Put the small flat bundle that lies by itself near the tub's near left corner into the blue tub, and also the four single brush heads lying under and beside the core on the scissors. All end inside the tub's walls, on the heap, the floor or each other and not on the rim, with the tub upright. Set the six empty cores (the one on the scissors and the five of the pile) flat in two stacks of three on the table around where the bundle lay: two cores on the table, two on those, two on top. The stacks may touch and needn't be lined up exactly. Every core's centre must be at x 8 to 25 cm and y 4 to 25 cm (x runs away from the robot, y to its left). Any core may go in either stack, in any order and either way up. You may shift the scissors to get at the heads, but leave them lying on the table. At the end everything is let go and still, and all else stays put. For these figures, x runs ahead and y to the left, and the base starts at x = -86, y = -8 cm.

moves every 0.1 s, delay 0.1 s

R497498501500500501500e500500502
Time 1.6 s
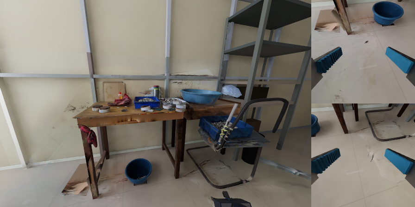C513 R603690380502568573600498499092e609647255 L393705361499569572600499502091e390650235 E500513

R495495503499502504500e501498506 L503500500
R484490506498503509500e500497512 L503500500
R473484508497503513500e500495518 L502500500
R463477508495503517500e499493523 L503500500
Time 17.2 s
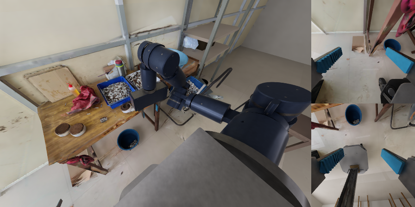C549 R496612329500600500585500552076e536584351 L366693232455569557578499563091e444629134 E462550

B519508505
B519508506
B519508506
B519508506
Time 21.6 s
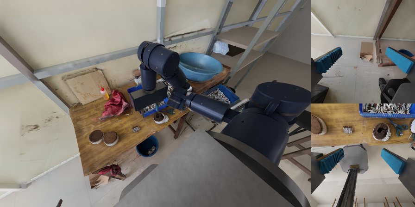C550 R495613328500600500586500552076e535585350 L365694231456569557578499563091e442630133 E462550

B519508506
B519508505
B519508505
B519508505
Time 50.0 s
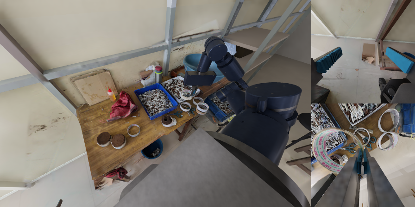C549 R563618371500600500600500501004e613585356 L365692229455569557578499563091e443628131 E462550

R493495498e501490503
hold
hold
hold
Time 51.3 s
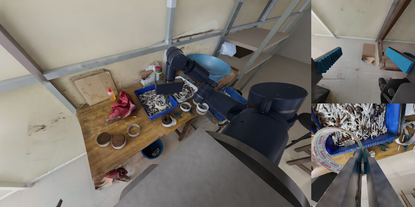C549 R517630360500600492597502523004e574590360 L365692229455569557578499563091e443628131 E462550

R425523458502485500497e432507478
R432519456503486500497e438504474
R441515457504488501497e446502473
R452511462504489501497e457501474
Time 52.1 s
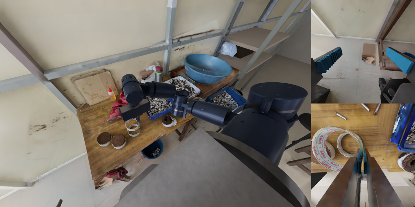C549 R475642332500600500586500552004e536593344 L365692229455569557578499563091e443628131 E462550

hold
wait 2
R501506500
R501512500
R501514499
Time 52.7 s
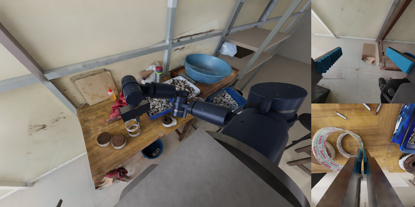C549 R475644332500600500586500552004e536594343 L365692229455569557578499563091e443628131 E462550

R500514499e501515489
R500510500e499515488
R501510499
R501512500
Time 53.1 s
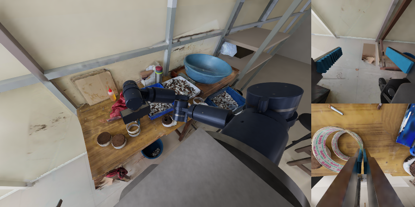C549 R475649331500600500585500552004e537599340 L365692229455569557578499563091e443628131 E462550

R500514499
R500510500
R500505500e500507493
R500503500e499508492
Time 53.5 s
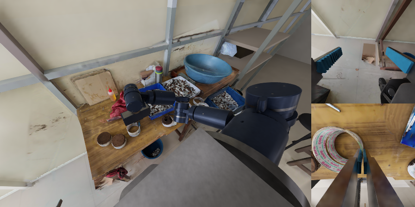C549 R475653332500600500585500552004e538601339 L365692229455569557578499563091e443628131 E462550

R500502499500500500525
R500501499500500500525
R500500500500500500512
hold
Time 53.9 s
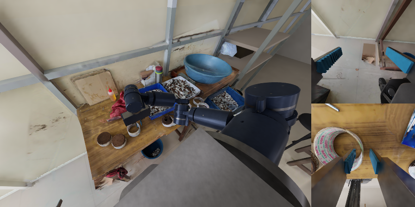C549 R475654332500600500585500552028e538602338 L365692229455569557578499563091e443628131 E462550

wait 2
R503487501
R506473502
R521469508
R536471513
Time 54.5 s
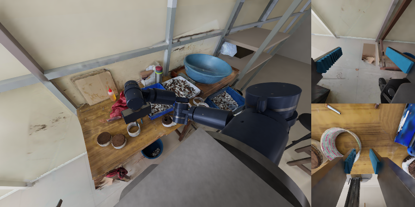C549 R478647332500600500585500552028e538601339 L365692229455569557578499563091e443628131 E462550

R541472515
R540472515
R540472515
R541472515e527485525
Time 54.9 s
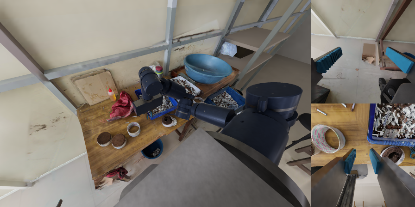C549 R494635338500600500585500552028e547600346 L365692229455569557578499563091e443628131 E462550

R541472515e531479528
R541471517
R523483510
R506496503e506494505
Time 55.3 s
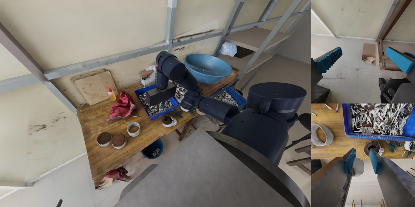C549 R510624345500600500585500552028e557595355 L365692229455569557578499563091e443628131 E462550

Re503496503
hold
hold
hold
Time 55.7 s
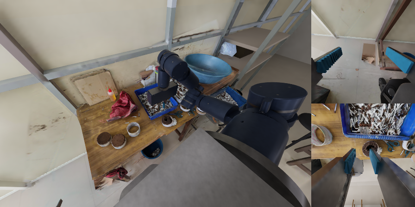C549 R511624345500600500585500552028e559594356 L365692229455569557578499563091e443628131 E462550

R502502501499501500500e504502500
R509509504496503502500e515511498
R520518508492506503500e531522495
R533526513490510504500e546529491
R546531518489512505500e560532485
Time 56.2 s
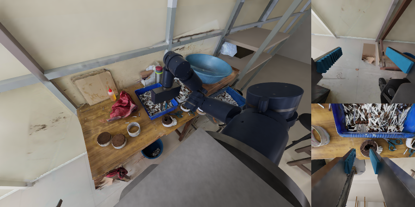C549 R517629348496600492588507546028e568600354 L365692229455569557578499563091e443628131 E462550

R560534522491515504500e570529478
R575534525494517502500e576523472
R587529526497517500500e579513467
R596522526501517498500e578502464
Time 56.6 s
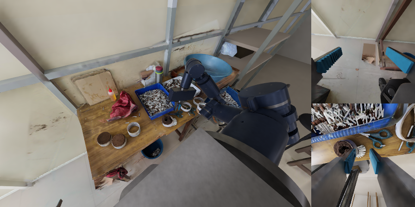C549 R544642358488598482595516525028e597610345 L365692229455569557578499563091e443628131 E462550

R601512524505515495500e574491464
R600501521507512493500e565482467
R591491519508509492500e554477472
R576486515507507492500e542476478
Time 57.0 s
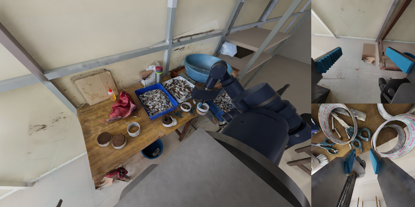C549 R585646369492599492599509507028e626607332 L365692229455569557578499563091e443628131 E462550

R556486511506504493500e529479485
R533490506504502495500e516487491
R512496502e506495497
R502499501
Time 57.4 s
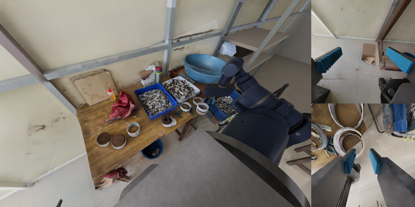C549 R605642373500600499600500502028e637600326 L365692229455569557578499563091e443628131 E462550

hold
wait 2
R500505501
R500511502
R501514501e506497493
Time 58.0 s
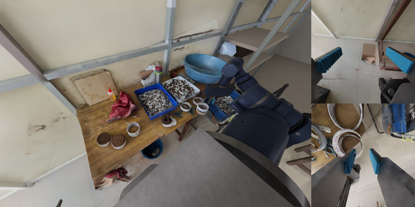C549 R605643374500600500600500502028e638600325 L365692229455569557578499563091e443628131 E462550

R501510501e508493494
R501509501
R500512501
R500514500
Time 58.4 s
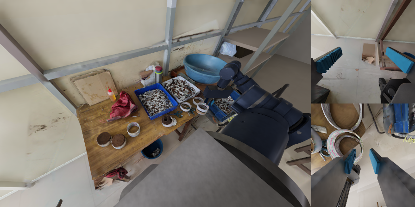C549 R605648374500600500600500501028e639600323 L365692229455569557578499563091e443628131 E462550

R501514500
R501514501
R500512501
R500506500500500500472
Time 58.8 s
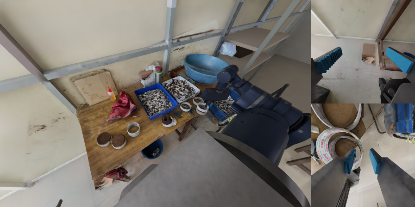C549 R605653375500600500600500501028e639602321 L365692229455569557578499563091e443628131 E462550

R500501500500500500472
R500500500500500500489
hold
hold
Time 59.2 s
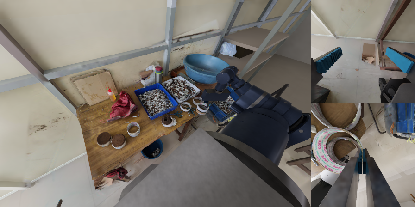C549 R605654375500600500600500501002e639602321 L365692229455569557578499563091e443628131 E462550

hold
R496485499
R493470498
R477467495
R462469490
R457469489e490482530
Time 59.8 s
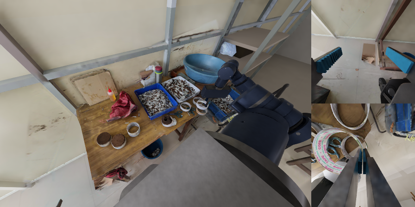C549 R598644372500600499600500501002e637599328 L365692229455569557578499563091e443628131 E462550

R456469489e490476533
R457469489
R457468490
R456468490e467483538
